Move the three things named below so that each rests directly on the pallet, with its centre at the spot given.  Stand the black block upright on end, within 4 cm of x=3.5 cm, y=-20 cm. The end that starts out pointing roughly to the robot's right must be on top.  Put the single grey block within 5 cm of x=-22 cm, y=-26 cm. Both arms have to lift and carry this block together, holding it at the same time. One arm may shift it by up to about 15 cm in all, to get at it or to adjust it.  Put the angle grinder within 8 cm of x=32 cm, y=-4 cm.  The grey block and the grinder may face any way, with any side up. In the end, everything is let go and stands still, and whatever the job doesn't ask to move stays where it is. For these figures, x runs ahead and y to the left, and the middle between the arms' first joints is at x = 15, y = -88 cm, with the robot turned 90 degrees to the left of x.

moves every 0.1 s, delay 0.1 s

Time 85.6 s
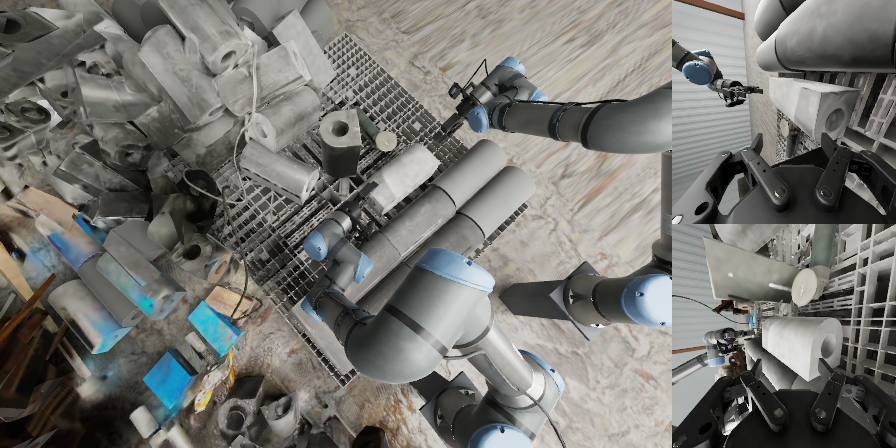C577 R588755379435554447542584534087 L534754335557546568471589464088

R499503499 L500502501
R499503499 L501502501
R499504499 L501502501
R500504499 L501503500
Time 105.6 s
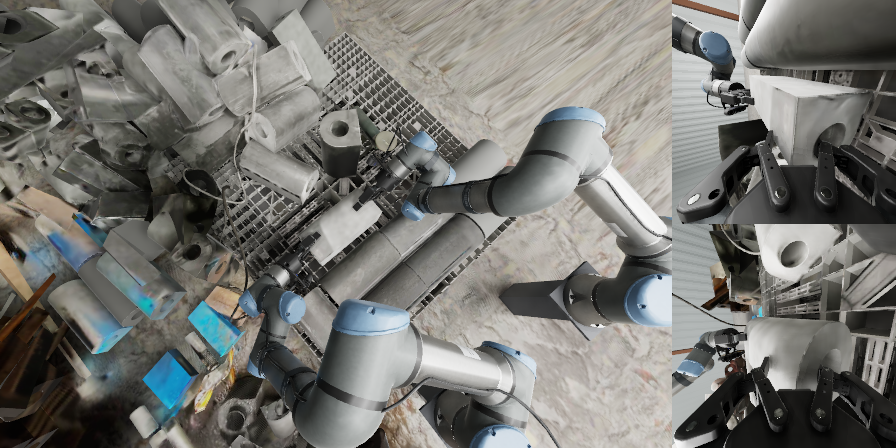C577 R521769323436554446542584535067 L487769296556546569471589464058

R488502490 L489500489
R488502490500499500490 L488501489500498500490
R486501489 L487500487
R487501489 L488500488
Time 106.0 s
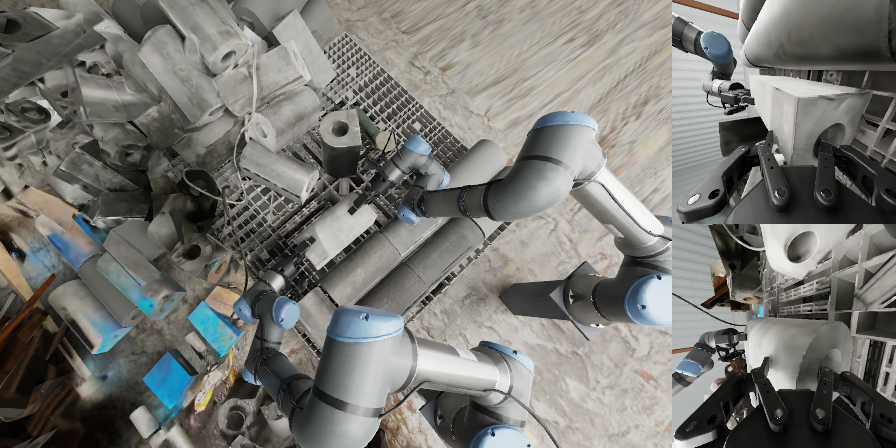C577 R517769319437554445541584536067 L483769293555546570471589464058

R487501489500499500490 L487500488500499500490
R487501490 L488501488
R488501490500498500490 L489501489500498500490
R488501490 L489500488
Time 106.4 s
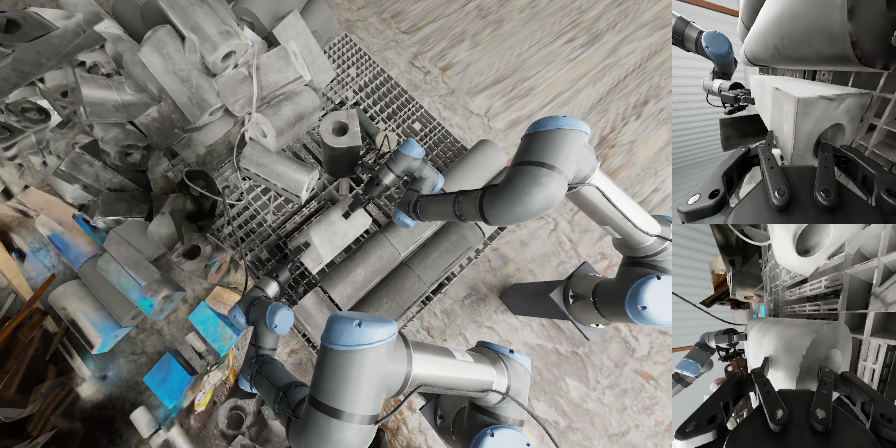C577 R513769316437554444541584536067 L479769289554546570472589464058

R487501490500498500490 L488500488
R486501489 L487500488500498500490
R486502490500498500490 L487501488
R486502490 L488501488500498500490
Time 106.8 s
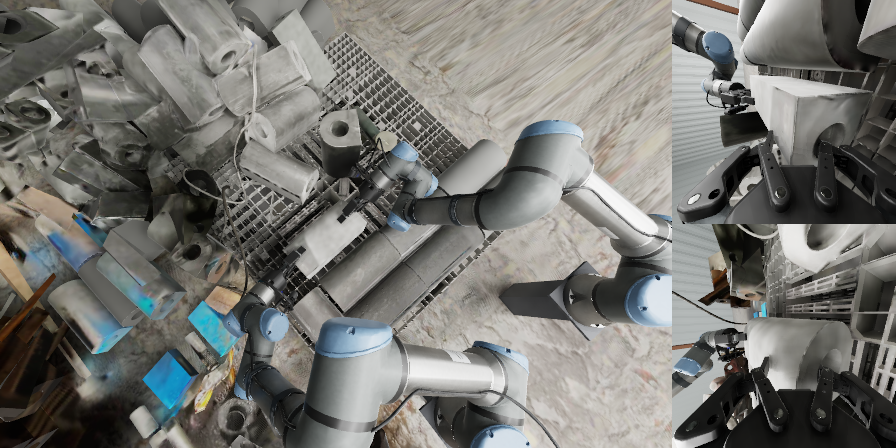C577 R509769312438554443540584537067 L475769285553546571472589463057

R486501490500498500490 L488501488500498500490
R488501490 L489501489
R487501491500498500490 L489501489500498500490
R487501490500498500490 L489501489
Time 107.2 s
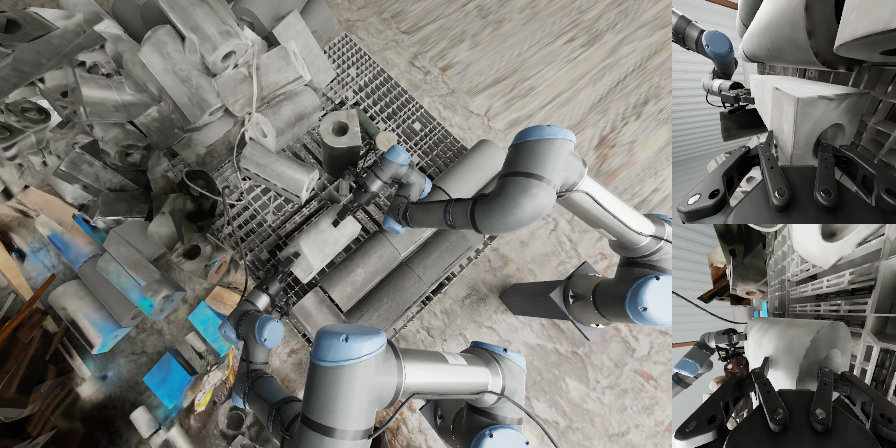C577 R504769309439554442539584537067 L471769281551546572473589462057

R486501490500497500490 L488501488500498500490
R486502490 L488501488500498500490
R486502490500497500490 L488501487500497500490
R487501490 L489501488
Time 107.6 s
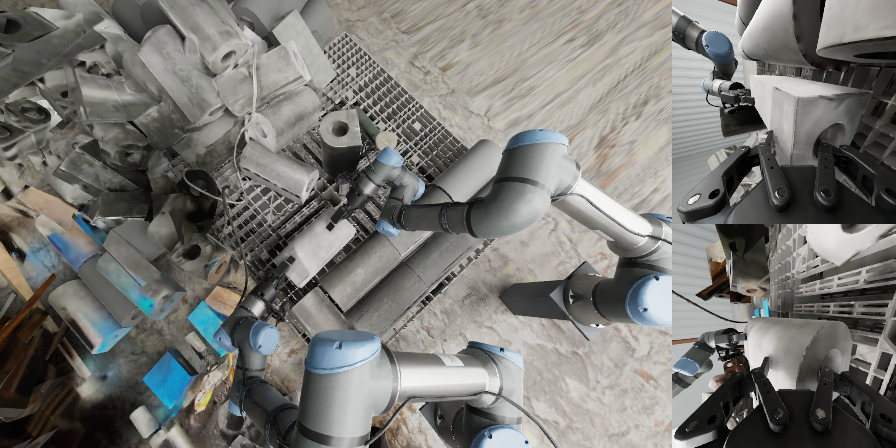C577 R499769306441554440538584538067 L467769277549546574474589462057

R488501491 L490501490500498499490
R492501493 L493501493
R492501494500498500490 L493500493
R492501495 L494500493500499500490
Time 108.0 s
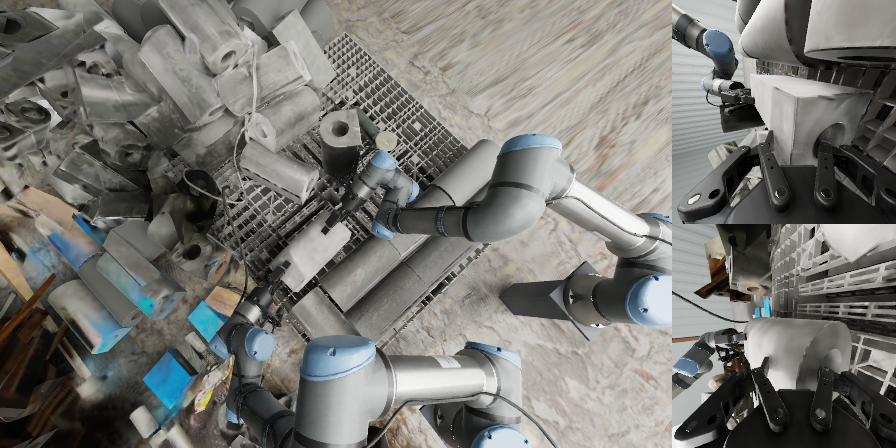C577 R496770303442554439538584539067 L464769273548546575475589461057

R491501494 L493501492
R492501494 L493501493500498500490
R493501494500499500490 L494501494
R493501495 L494500495
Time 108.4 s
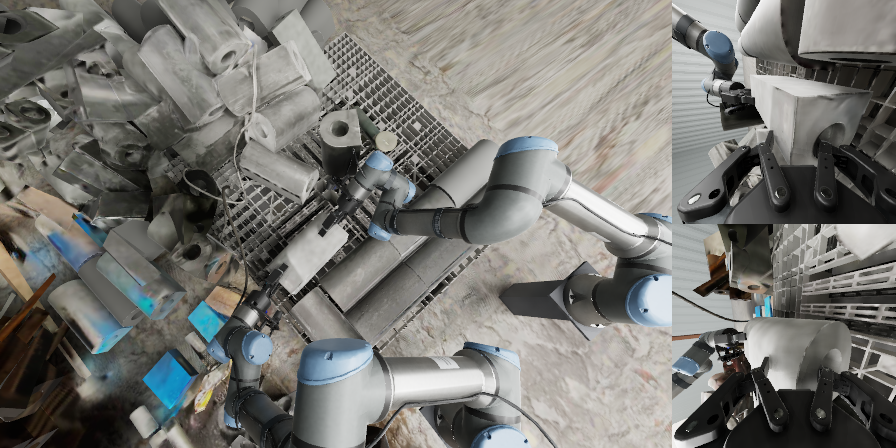C577 R493770301443554438537584540067 L461769271547546575475589461057

R494501495 L495501495
R494501495 L496501495
R495501495500499500490 L496501495500499500490
R495500496 L497500496
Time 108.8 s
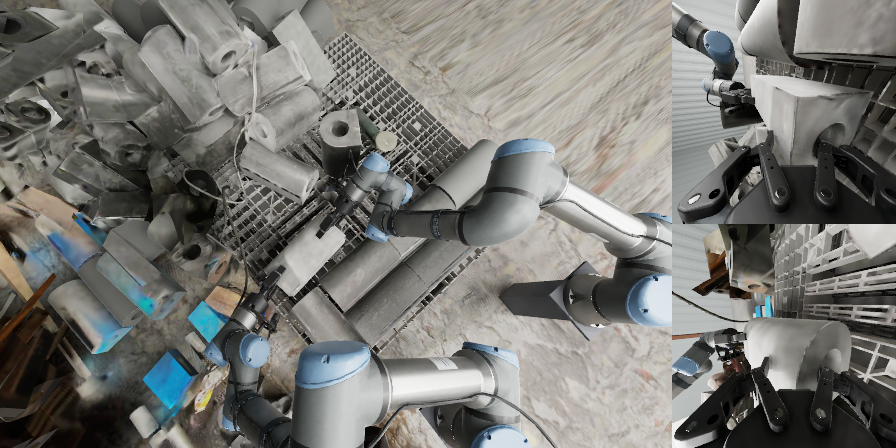C577 R491770300443554438537584540067 L459769269546546576476589461057

R496500497 L497500497
R496500497 L497500497
R496500497500499500490 L497500497
R496501497 L498501497500499500490
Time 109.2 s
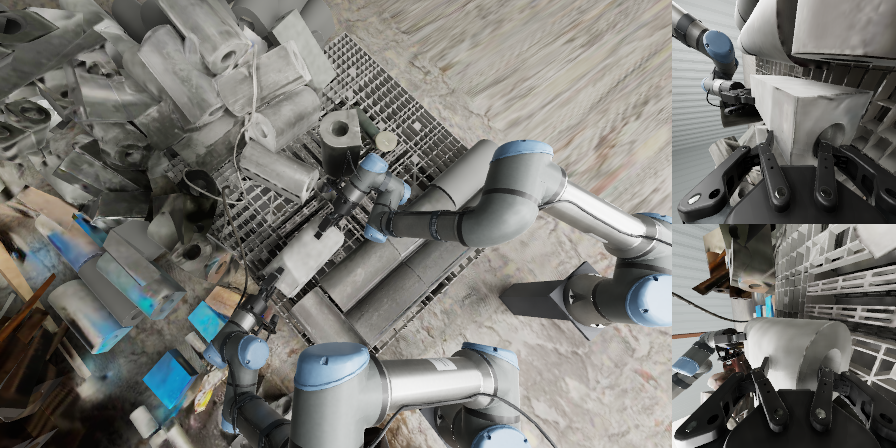C577 R490770299444554438537584540067 L458769268546546576476589461057

R497501497 L498501497
R497501497 L498501498
R497500497 L498500498
R496500497 L497500498
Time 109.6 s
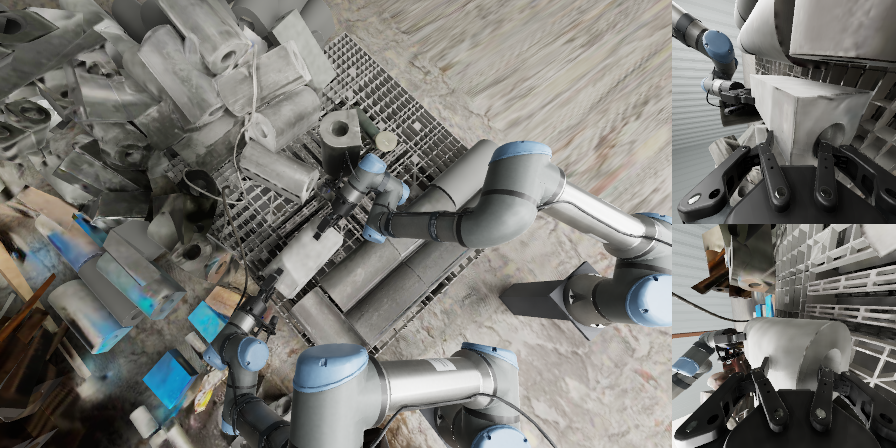C577 R489770299444554437536584540067 L458770268545546576476589460057

R497500497 L498500497
R496500497500499500490 L498500497
R497501497 L498501497500499500490
R496501498 L498501498
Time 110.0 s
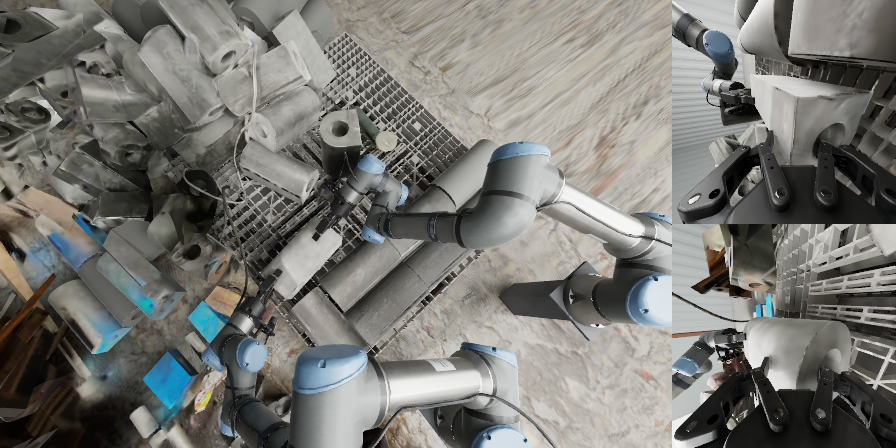C577 R488770298444554437536584540067 L457769267545546576476589460057

R497501498 L498501498
R497500498 L498500498
R499500498
hold
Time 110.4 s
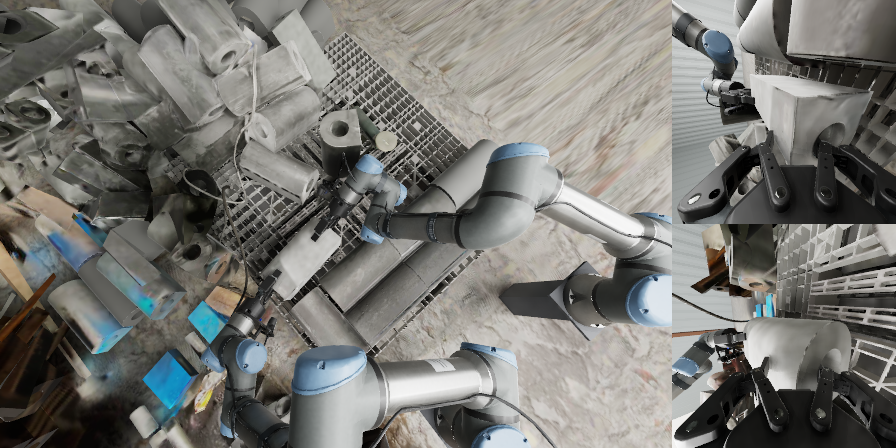C577 R487770298445554437536584541067 L456770266545546577476589460057

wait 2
R499501499 L500501500
R499502499 L500502500
R499503499 L500503500
R499503499 L500503500
R499503499 L500503500
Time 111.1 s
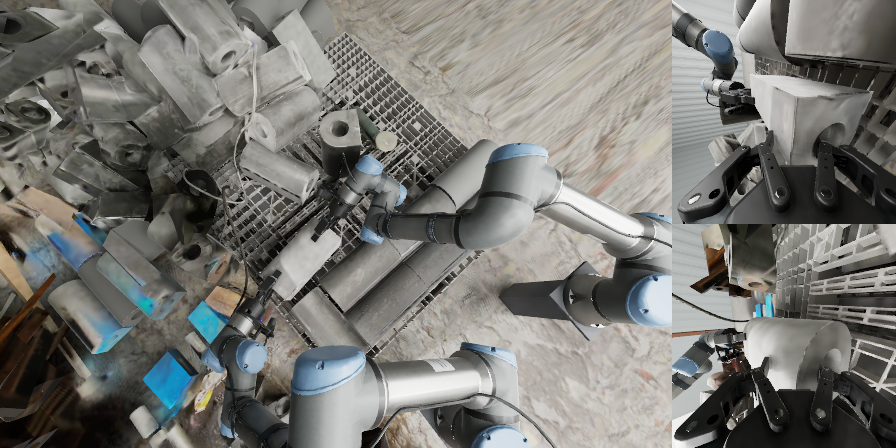C577 R487771297445554437536584541067 L456770266545546577476589460057

R499503500 L500503500
R499503500 L500503500
R499502500 L500502501
R500502500 L501502501
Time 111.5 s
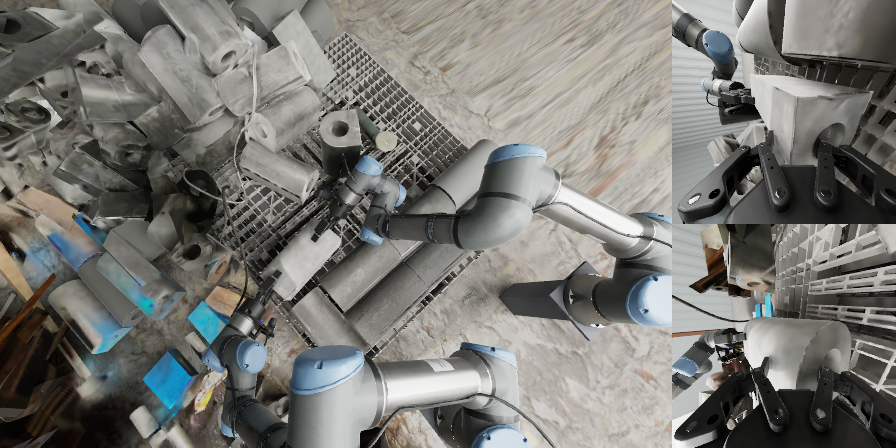C577 R487772297445554437536584541067 L456771266545546577476589460057

R500503500 L501503501
R500503500 L500503500
R499503500 L500503500
R499502500 L500502501
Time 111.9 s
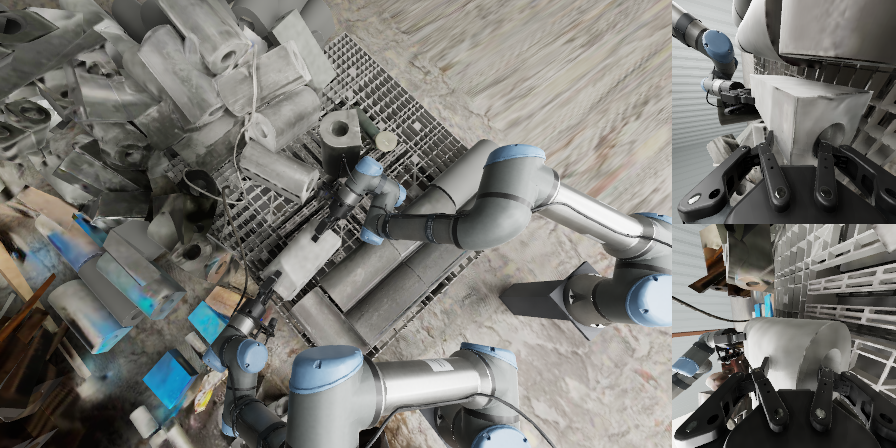C577 R487773297445554437536584541067 L457772266545546577477589460057

R499503500 L500503501
R500503500 L500503501
R499503500 L500503501
R499502500 L500502501
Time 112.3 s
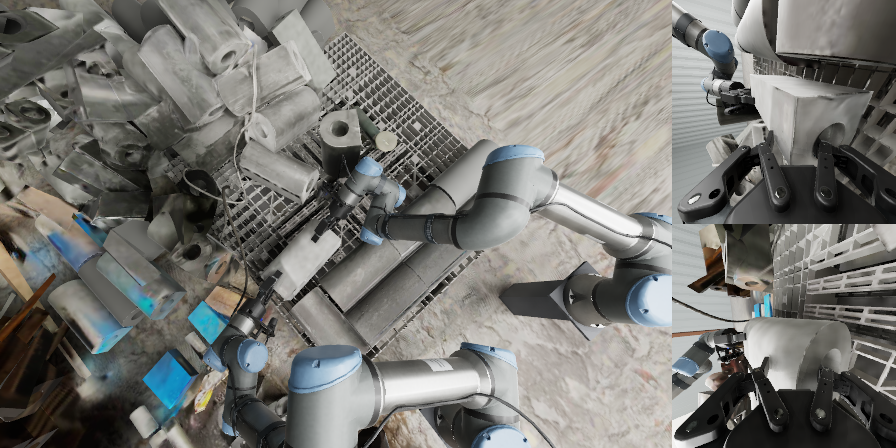C577 R487774297445554437536584541067 L456773266545546577477589460057

R499502500 L500502500
R500502500 L500502500
R500503500 L500503500
R499503500 L500503501
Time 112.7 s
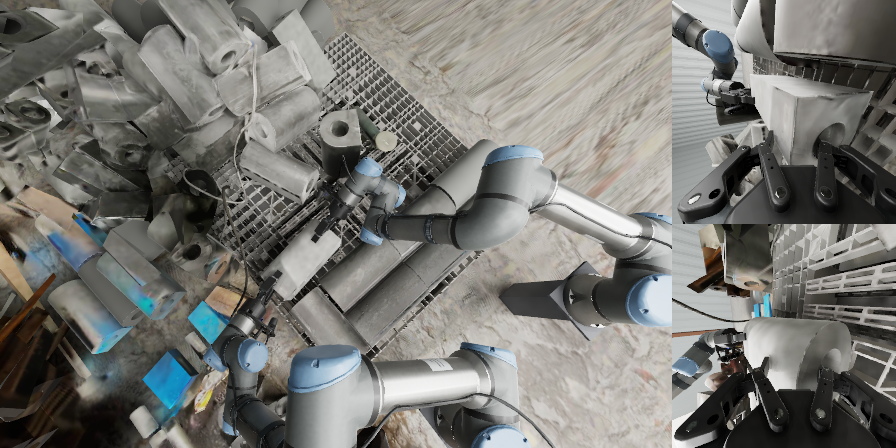C577 R487775297445554437536584541067 L457774266545546577477589460057

R499503500 L500503501
R499503500 L500503501
R500500500 L500500500
hold
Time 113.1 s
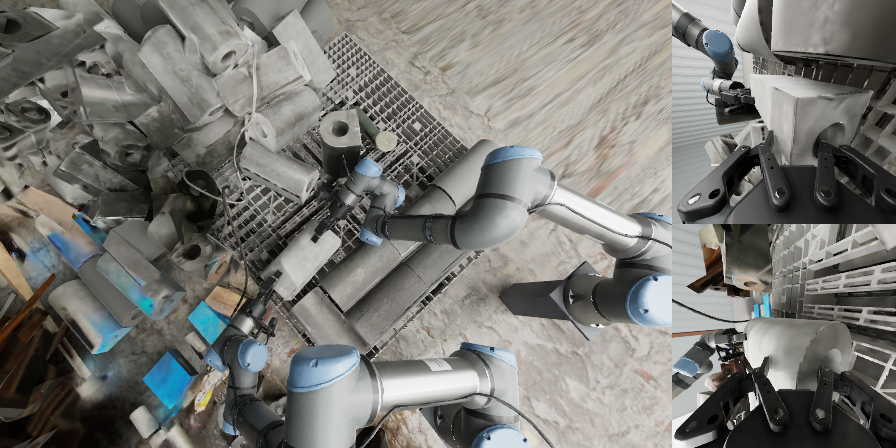C577 R487775297445554437536584540067 L456775266545546577477589460057

hold
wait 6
R500500500500500500520 L500500500500500500531
R500500500500500500520 L500500500500500500531
R500500500500500500520 L500500500500500500531
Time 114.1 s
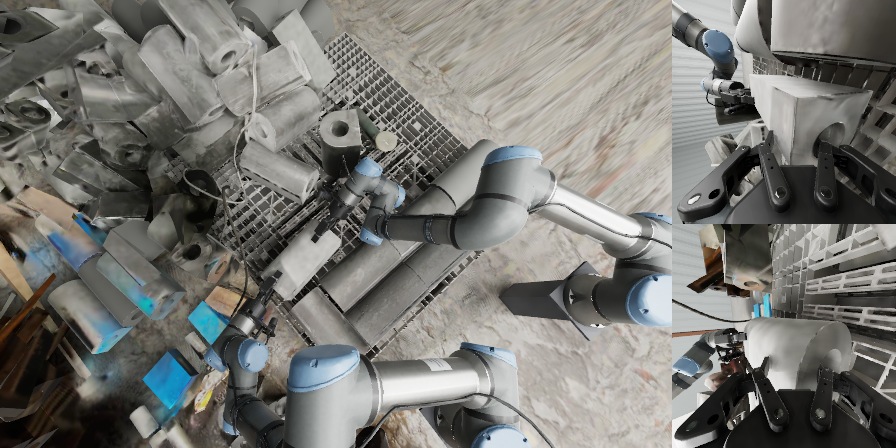C577 R487775297445554437536584541070 L456775266545546577477589460061

R500500500500500500514 L500500500500500500522
L500500500500500500509
hold
hold
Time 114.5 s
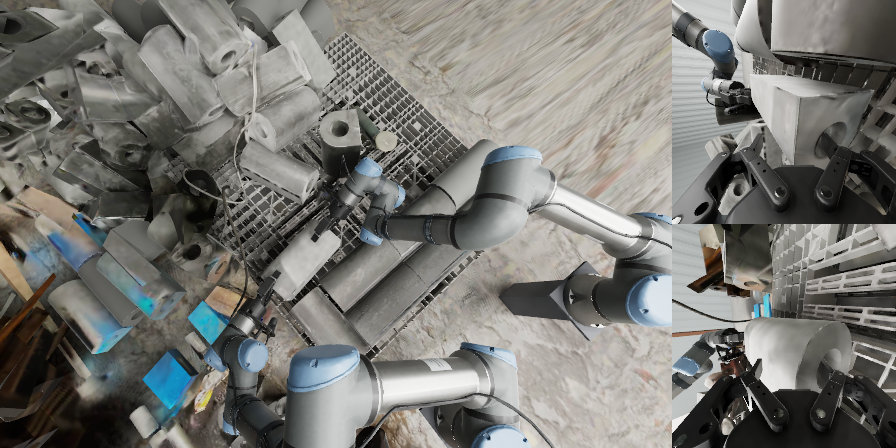C577 R487775297445554437536584541087 L456775266545546577477589460088

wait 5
R503497504 L499498497
R507494508 L497496494
R510491511 L495494491
R510491511 L494493491
R508491510 L494493491
R508491511 L494494491
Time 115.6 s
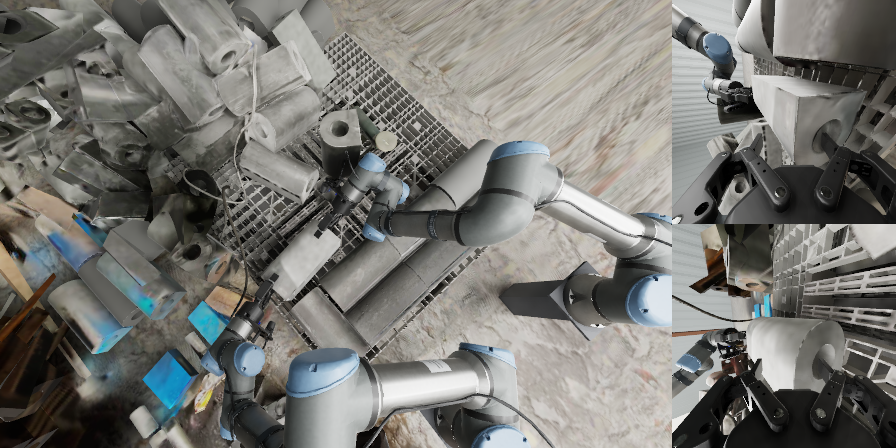C577 R490772301445554437536584541087 L455772263545546577477589460088

R508490511 L495494491
R509490511 L495494491
R509490511500501499500 L494493491
R508491510 L494494492
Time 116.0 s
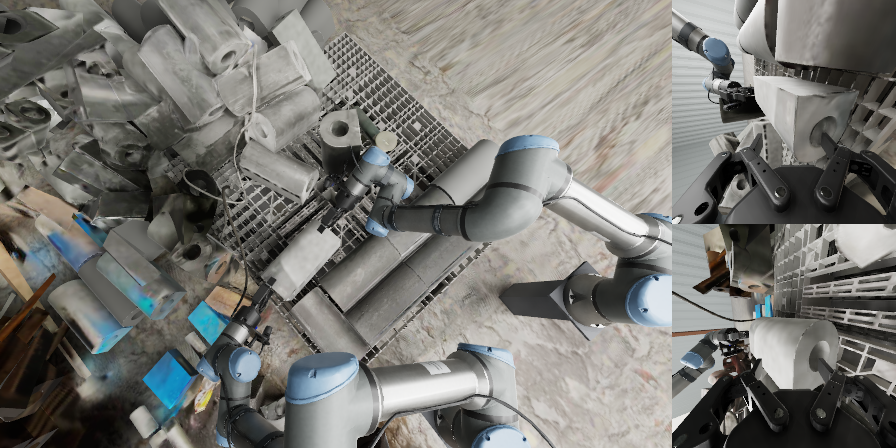C577 R493769304445554437536584541087 L453771260545546577477589460088

R506489509501502498500 L495494492
R503487508502503497500 L496494493
R502485508503503496500 L496493492
R501485507503503496500 L496493493
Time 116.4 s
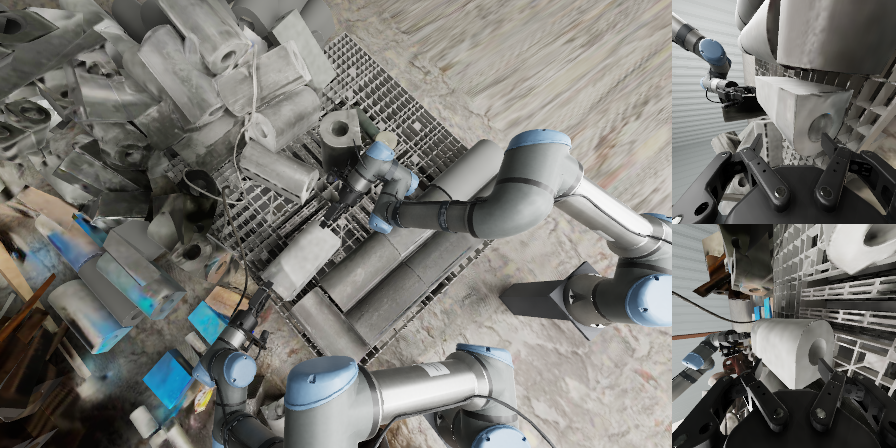C577 R495764307445557439539582541087 L451769257545546577477589460088

R501485506503503497500 L496494492
R501487506502504497500 L496494493
R500475510505506494500 L499486489
R499462514508509490500 L501477485
